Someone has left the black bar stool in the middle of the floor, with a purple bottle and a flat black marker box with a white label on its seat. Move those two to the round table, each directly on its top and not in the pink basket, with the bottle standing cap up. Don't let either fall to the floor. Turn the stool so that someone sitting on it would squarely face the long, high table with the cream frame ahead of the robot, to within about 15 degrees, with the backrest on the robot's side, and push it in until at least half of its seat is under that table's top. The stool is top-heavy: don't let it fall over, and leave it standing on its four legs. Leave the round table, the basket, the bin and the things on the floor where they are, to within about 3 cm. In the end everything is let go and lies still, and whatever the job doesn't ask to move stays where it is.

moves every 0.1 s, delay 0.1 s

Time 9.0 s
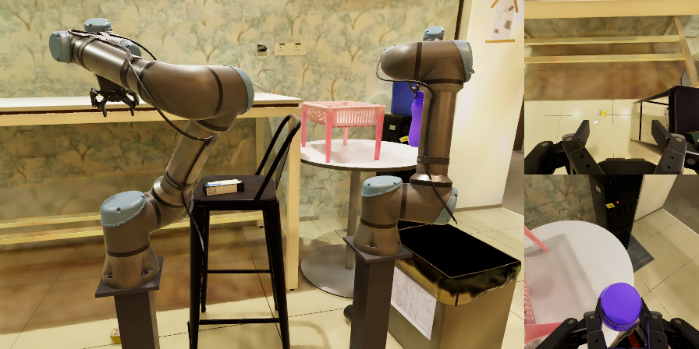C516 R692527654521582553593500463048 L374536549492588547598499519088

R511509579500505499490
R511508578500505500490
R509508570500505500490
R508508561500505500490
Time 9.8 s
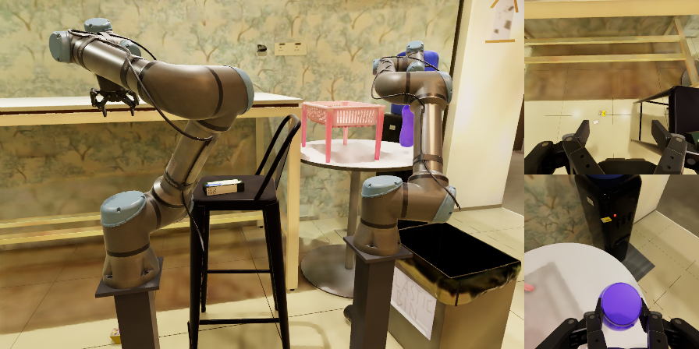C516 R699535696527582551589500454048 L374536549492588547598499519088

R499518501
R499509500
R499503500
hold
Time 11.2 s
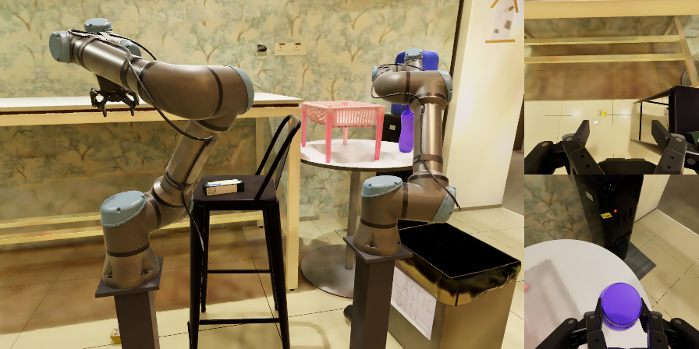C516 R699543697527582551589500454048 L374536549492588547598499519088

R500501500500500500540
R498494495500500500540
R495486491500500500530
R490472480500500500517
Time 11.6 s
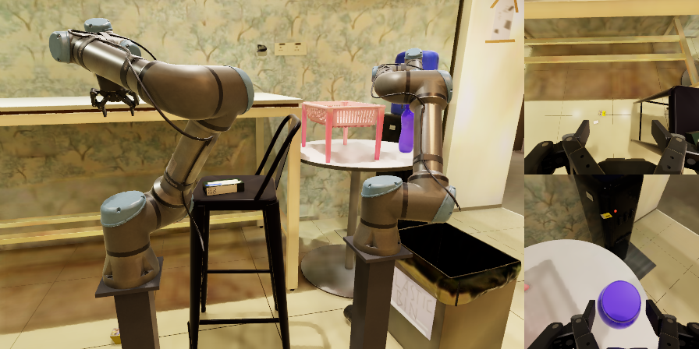C516 R699542696527582551589500454078 L374536549492588547598499519088

R486464473
R483467454499498501500
R482476441498496501500
R482487428498493501500
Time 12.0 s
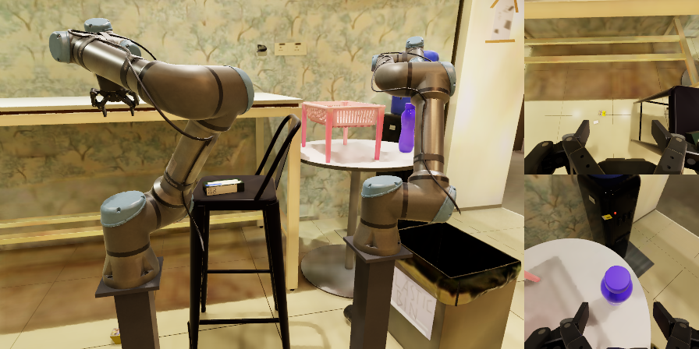C516 R693531684526582550589500455087 L374536549492588547598499519088

R483491425498493501500
R482496424498492501500
R481496425497492501500
R476496428497490501500
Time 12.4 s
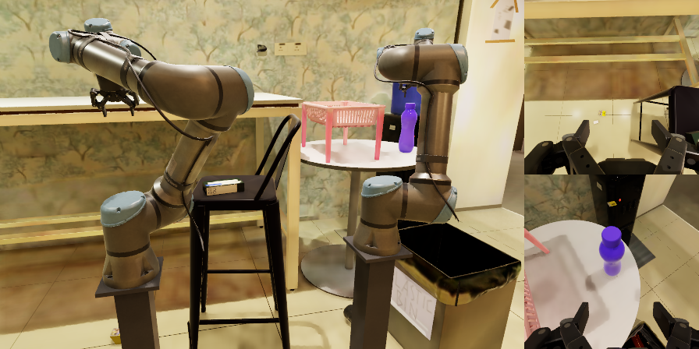C516 R686527656520584550593500463087 L374536549492588547598499519088

R472496431497490501500
R465496438497487500500
R461497442497486500500
R453496448497484500500
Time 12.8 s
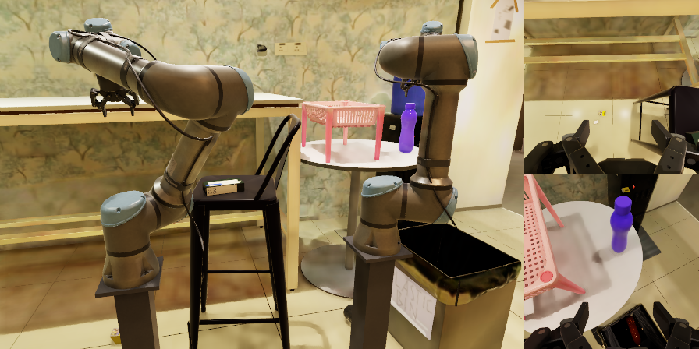C516 R675526632512586549597499477087 L374536549492588547598499519088

R447497451497483499500
R439496458496480499500
R435497462496479498500
R431496466496477498500
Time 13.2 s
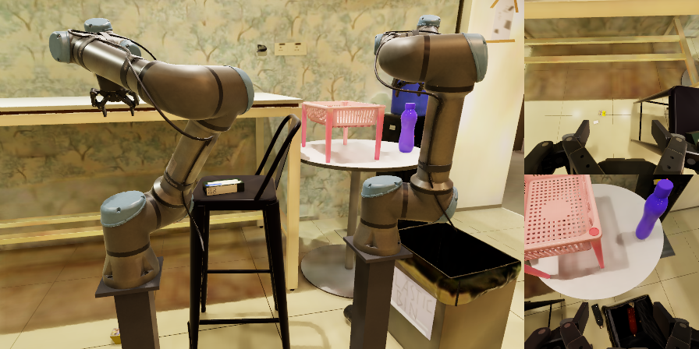C516 R655524614502588547600497500087 L374536549492588547598499519088

R429496467496477498500
R427496468496476498500
R427497469496477498500
R427497468496476498500
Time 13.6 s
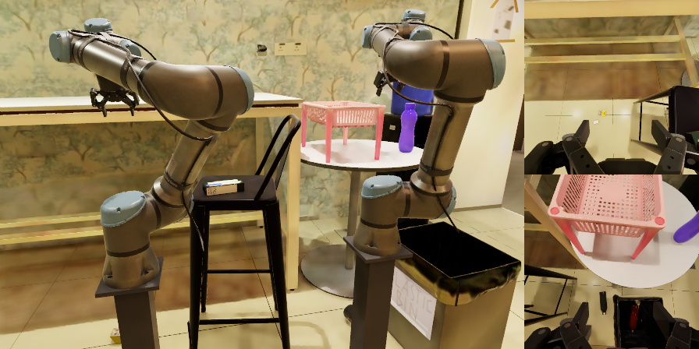C516 R628522602491591542595496530087 L374536549492588547598499519088

R428496468496476498500
R428496468496476498500
R428496468496477498500
R428497468496477498500
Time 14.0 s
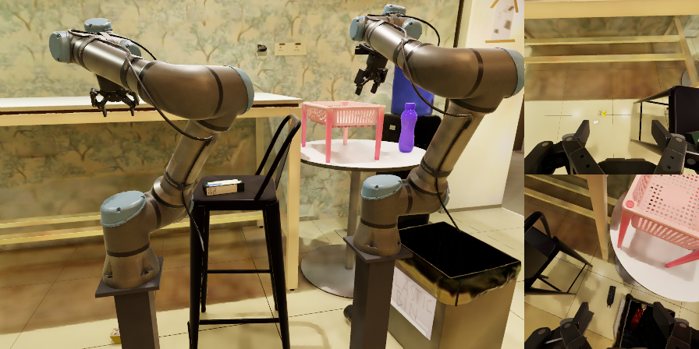C516 R601521590482593533581495558087 L374536549492588547598499519088

R428496468496477498500
R428495468496476498500
R428495468496476498500
R427495470497477499500
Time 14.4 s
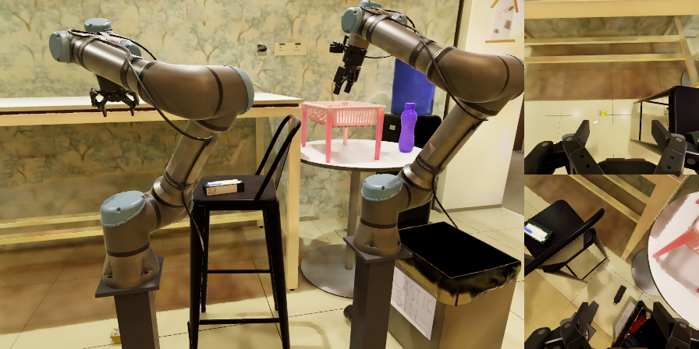C516 R574520578476595521560497580087 L374536549492588547598499519088

R427497472497477499500
R425498476498478499500
R425500478498478498500
R423501482499479499500
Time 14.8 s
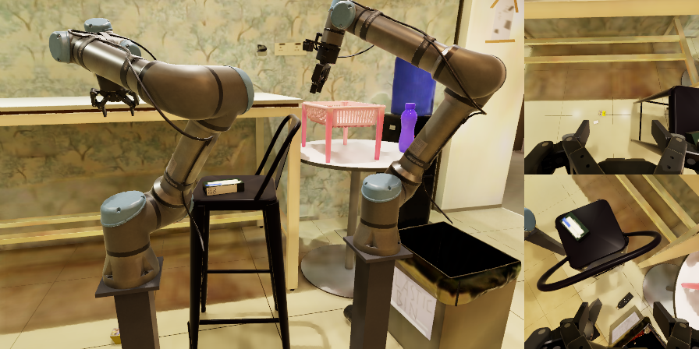C516 R547519568473596511534499594087 L374536549492588547598499519088

R423503484499479499500
R423505487499479500500
R424507489499480500500
R428515491500481500500
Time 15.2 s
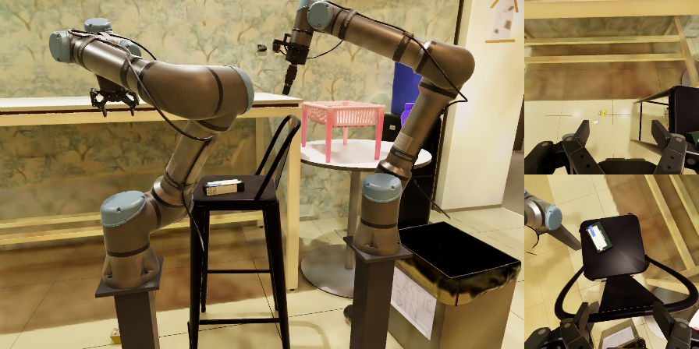C516 R522519563472596503511500599087 L374536549492588547598499519088

R432522491500483499500
R440532491500485499500
R445539492500486499500
R454550493500488499500
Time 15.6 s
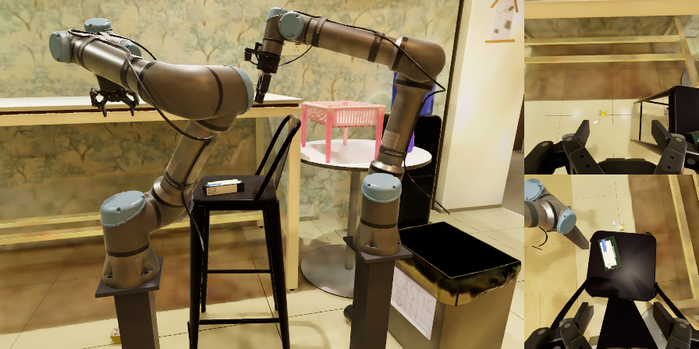C516 R495528560473596496487500599087 L374536549492588547598499519088

R459558494500490499500
R465567494500492499500
R468571494500493499500
R470574495500493498500
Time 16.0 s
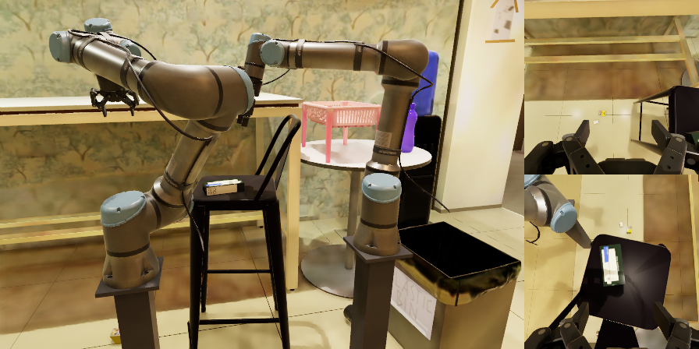C516 R480550558474596493474500597087 L374536549492588547598499519088

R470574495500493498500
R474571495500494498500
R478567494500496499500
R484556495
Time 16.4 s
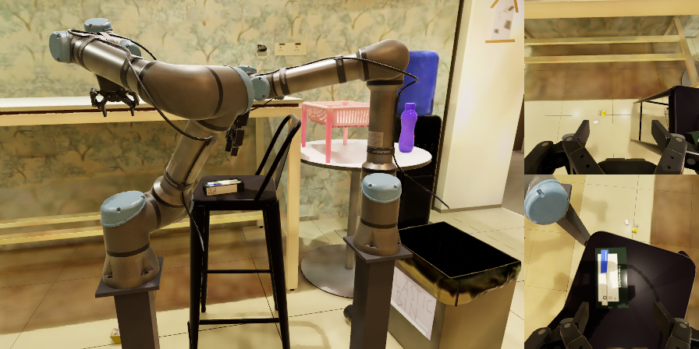C516 R471573556477597492467500594087 L374536549492588547598499519088

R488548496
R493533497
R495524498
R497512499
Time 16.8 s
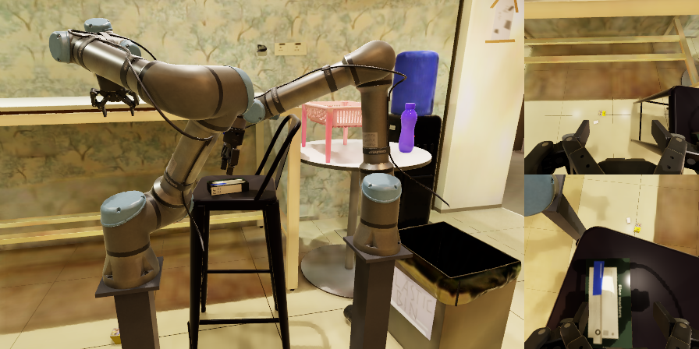C516 R465592555477597491466500594087 L374536549492588547598499519088

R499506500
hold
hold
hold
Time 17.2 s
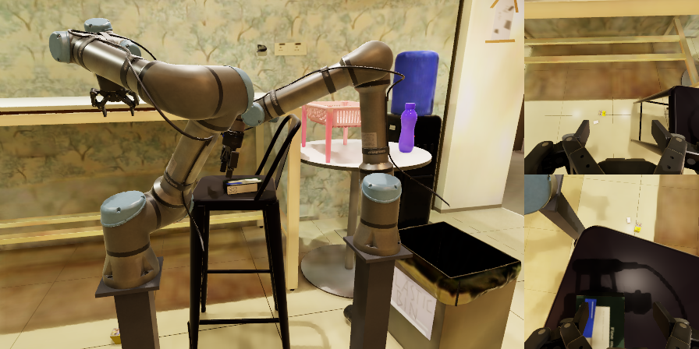C516 R465594555477597491466500594087 L374536549492588547598499519088

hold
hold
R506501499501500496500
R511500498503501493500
